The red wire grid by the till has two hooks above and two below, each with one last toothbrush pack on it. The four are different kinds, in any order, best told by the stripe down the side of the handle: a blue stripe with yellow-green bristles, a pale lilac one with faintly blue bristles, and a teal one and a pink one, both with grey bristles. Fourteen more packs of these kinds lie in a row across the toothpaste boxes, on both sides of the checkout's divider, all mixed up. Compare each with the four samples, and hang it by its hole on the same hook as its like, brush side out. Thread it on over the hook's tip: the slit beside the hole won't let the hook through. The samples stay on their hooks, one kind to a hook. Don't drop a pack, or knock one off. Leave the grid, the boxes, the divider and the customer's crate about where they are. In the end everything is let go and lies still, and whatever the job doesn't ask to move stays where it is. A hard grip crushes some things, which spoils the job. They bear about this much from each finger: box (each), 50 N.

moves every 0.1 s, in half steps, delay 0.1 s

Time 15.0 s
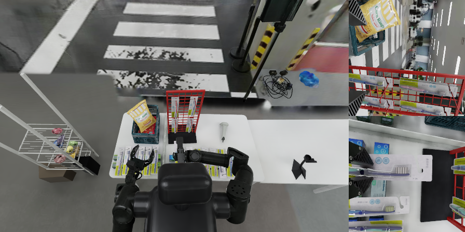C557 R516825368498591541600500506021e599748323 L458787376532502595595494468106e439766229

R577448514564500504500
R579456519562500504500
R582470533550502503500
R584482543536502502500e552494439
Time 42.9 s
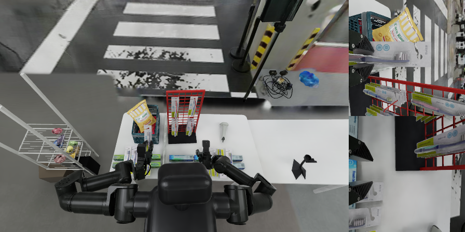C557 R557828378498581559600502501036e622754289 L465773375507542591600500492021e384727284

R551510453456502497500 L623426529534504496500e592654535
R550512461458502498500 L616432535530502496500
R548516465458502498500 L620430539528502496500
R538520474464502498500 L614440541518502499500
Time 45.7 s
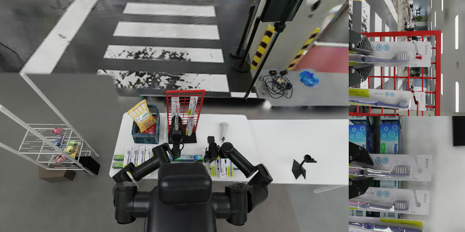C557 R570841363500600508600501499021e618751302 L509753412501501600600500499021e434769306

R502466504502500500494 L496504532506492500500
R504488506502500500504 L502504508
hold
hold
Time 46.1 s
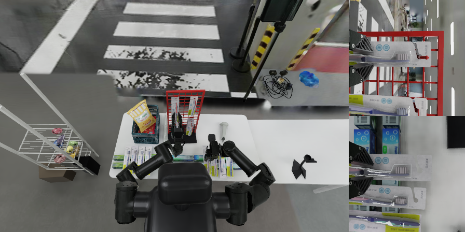C557 R571835364500600508600501499021e620749302 L508754418497498600600500503021e438770308

hold
hold
R500484494504500500500 L500500498500500500517
R501472488 L498500498500500500517
R491438477514498501500 L497504482500500500514
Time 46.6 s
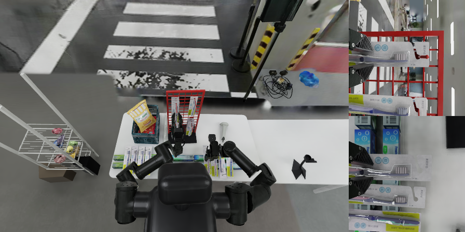C557 R571833363500600510600500499021e622748300 L508754417497498600600500503027e438770307

R484412473524498501500 L494508466500500500506
R465392474534494504500 L477538439494502500500
R455386481540494504500 L461560418488502499500
R442386491546492505500 L443586413472502500500
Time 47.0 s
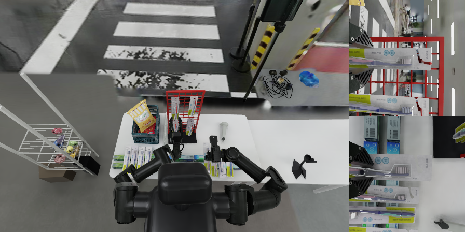C557 R567815360498596529600502501021e630742292 L505757409497500600600500503037e433771302

R438390498548492505500e524470469 L437594414460502500500
R430396504548492505500e511490483 L426590426454500499500
R427400510550492505500 L426592432452500499500e452494435
R421406513548492507500 L421590437450498499500e459492442
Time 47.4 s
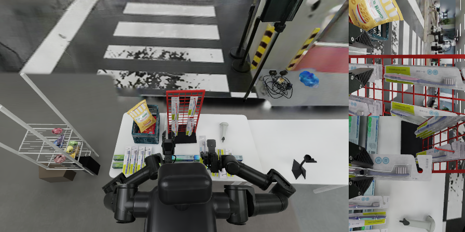C557 R555793363495579561600502506021e634738286 L493777393499529596600500501037e420770290

R419410517548492507500 L419594439448498499500
R416412527548492507500 L417588447450498499500
R414416529546492507500 L417590451448498501500
R414418537546492507500 L417594453446498501500e470478498
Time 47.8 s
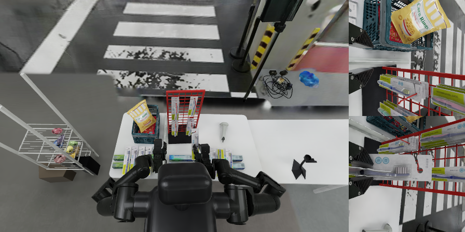C557 R540773369489552585599502511021e627749287 L479797379500564577600499500037e412766283

R412420541546492507500 L416594457444498503500e473478510
R413428547542492504500e423564522 L418596459442496503500
R411432553538492504500e418556529 L420594465444498503500
R422444560524498503500 L428588470444498501500
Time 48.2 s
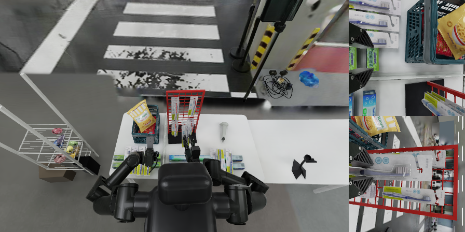C557 R523756379483521596598500517021e613760292 L465818368501590544600499500037e407762286

R428454564512498501500 L433584472446498501500e490466570
R453468555506500500500 L457560487462498502500e494468564
R476486541 L470538496474498503500
R491498520 L492516500488500501500
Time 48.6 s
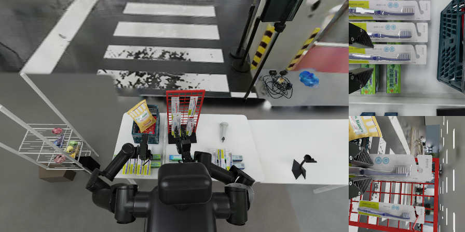C557 R511749390482512598598500518021e600765301 L454832363500599513600500501037e405757296

R498498508e492506496 L496504502
Re496506492
hold
hold
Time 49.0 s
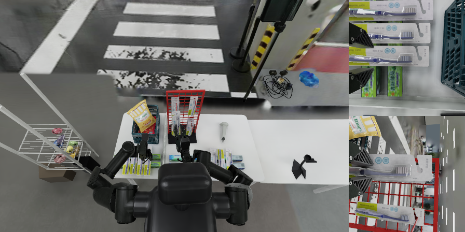C557 R510749392482512598598499518021e598766302 L453834363499600509600501501037e406756299

hold
R500504506 L502520502
R501510514 L502540506
R501512520 L502548502
R501512520 L500544502e505500510
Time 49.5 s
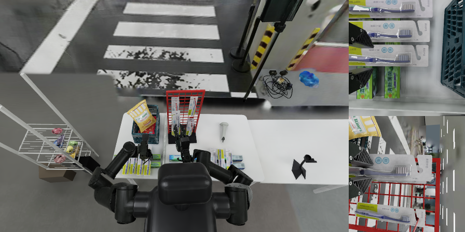C557 R510750393482512598598500518021e598766302 L454838364499599510600501501037e407757299

R501510520 L500536502e503496510
R501508520 L496530504
R498506528504504500500 L496520502498500500494
R498506536506506500500 L502512500498500498494
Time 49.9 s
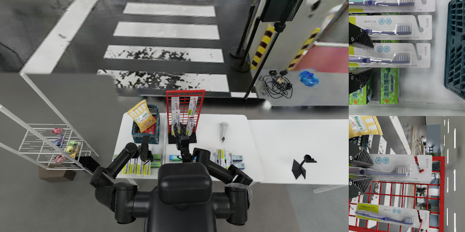C557 R510752397483512598598499518021e597766302 L454845365499600509600500501036e408758301

R493508548512510501500 L500504502500500500488
R493506560516516503500 L500502500500500500488
R489510559516514503500 L500500500500500500488
R491508556516514503500 L500498502500500500488
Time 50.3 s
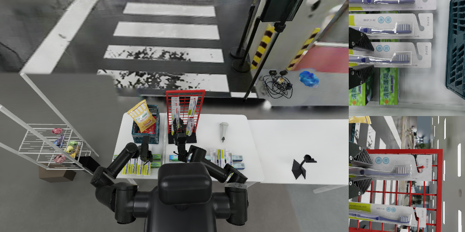C557 R510753408491502600600500509021e591768304 L454846365500600509600500501024e409758301

R496506534508508500500 L500482502500500500488
R495506510 L502464500500500500489
L500450504502500500494
L498446506502500500494
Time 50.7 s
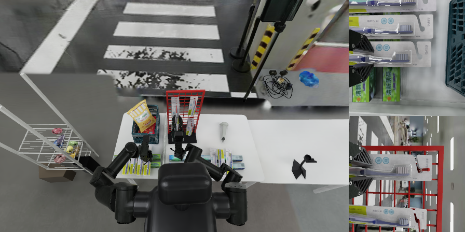C557 R509754413496497600600500504021e586768306 L454842364500600508600500501021e408757301

L498466506502500500494e482478505
L498486506502500500504e488484505
L496498500
hold
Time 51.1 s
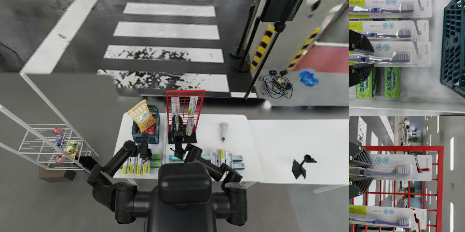C557 R509754413496497600600500504021e586768306 L454836365499600509600500501021e405754302

hold
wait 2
R500500500500500500516 L502484498504500498500
R500500498500500500516 L504470494508500498500
R505504484500500500514 L521440491522502497500
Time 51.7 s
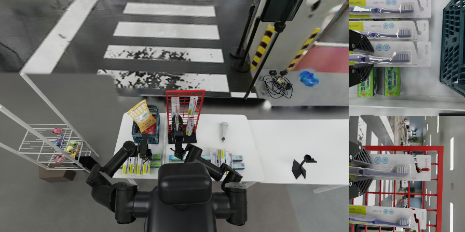C557 R509754413496497600600500504026e586768306 L454834364500599511600500501021e404753300

R508506468500500500506 L537418488532506496500
R531534442496500500500 L557402487540508494500e456470455
R552554425492500500500 L569398492544508495500e468476464
R575580422476502501500 L581400493544510495500
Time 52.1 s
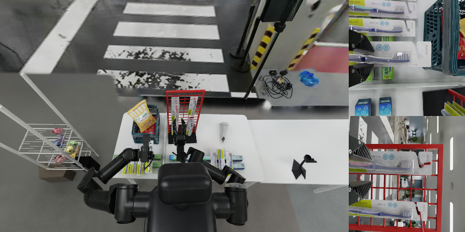C557 R513757406496498600600500504036e592769301 L462817364503594535600498498021e397750292

R580586424464502502500 L587404493542510494500
R590584433460502500500 L590404501545510493500
R592584439458502500500 L596406502545510493500
R593584445458504500500 L596412502543508492500
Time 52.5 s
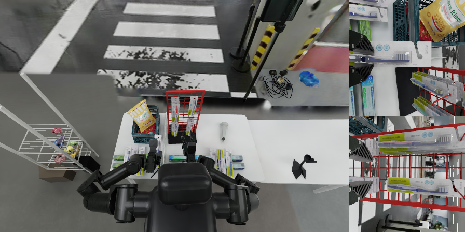C557 R529775391496524597600501504036e608766289 L478797365508577563599497490021e399753289

R593584449456504499500e563464450 L598414504543508492500
R595586451454504499500e558458459 L600416508541508492500
R597584453454504499500 L602418510539510492500
R597586457452504497500 L601418518538510494500
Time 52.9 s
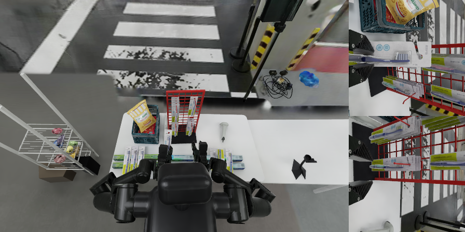C557 R547793380497555584600503501036e621757281 L497779368515553584599497484021e410763290

R596586461452504497500 L603418520540508494500e587548513
R596586465450504497500 L603422526538508494500e595544513
R596588463450504497500 L603430526532508494500
R596586469450504499500 L600432540528506496500
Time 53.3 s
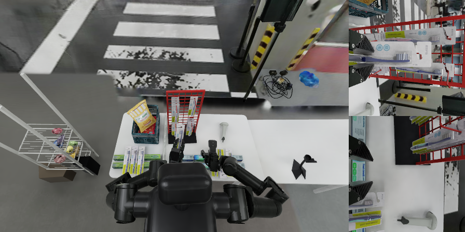C557 R565812370498581558600502499036e629747281 L517762373521526594598499478021e427772294

R594588471446504499500 L601432550524506497500
R585582479448504497500 L584448565514502499500e595500550
R571578482450504497500 L570464576e590494545
R545556491464504498500 L536484566
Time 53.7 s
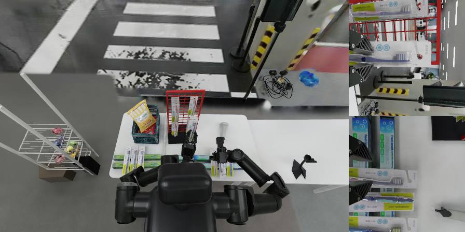C557 R582830363499597523600501497036e630744288 L536750384525513596597500475021e443773303

R524532501478504499500 L513494551
R506514500490502501500 L501502526
R502506502 L499500510
hold
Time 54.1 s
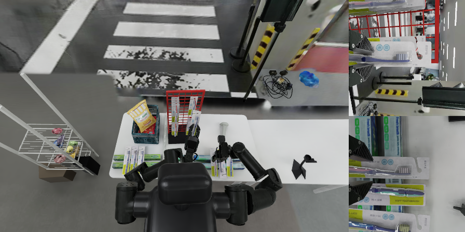C557 R587836362500600509600500495036e626746295 L539749392524513596597501476021e449771308

hold
R496500498
R496500498
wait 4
R500522500 L500504508
R500542502 L499508514
R500546498 L497510518
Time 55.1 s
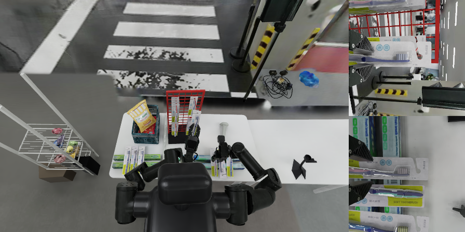C557 R586838363500600509600501495036e625747296 L539750393524513596597500476021e449771308

R500540500 L495512520e485488519
R502526500500500500494 L495512520e483486521
R500514500500500500494 L497512518
R502504500500500500488 L499514522
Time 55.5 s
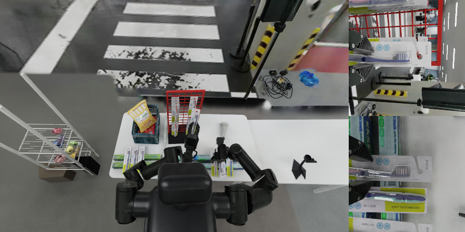C557 R586845363500600509600501496034e623750296 L539751397524512596597500476021e447770310

R500502500498500500488 L498514528
R502500500500500500488 L496510542506498500500
R502498502500500500488 L495504552510496499500e491484524
R502480500500500500488 L497510558510496501500e492480528
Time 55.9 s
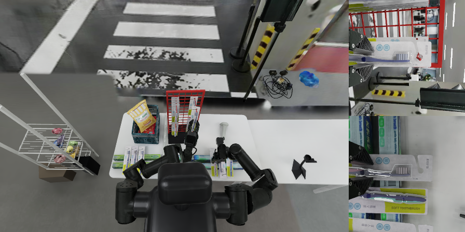C557 R586845363500600509600501496021e623750297 L539753403524510597597499476021e447768312

R504464500500502498489 L498506564510498501500
R504450504502500498494 L498508566510498501500
R502446504502500500494 L500506564510496499500
R502466506502500500494 L499506556510496499500
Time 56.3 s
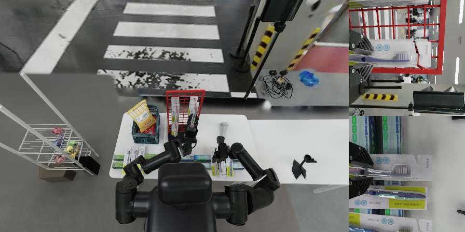C557 R586838362500600508600500495021e624748296 L539753416522502598598500478021e447765317

R502488506502500500504 L499506548508498498500
L498506528e503488516
L499504510e497490512
hold
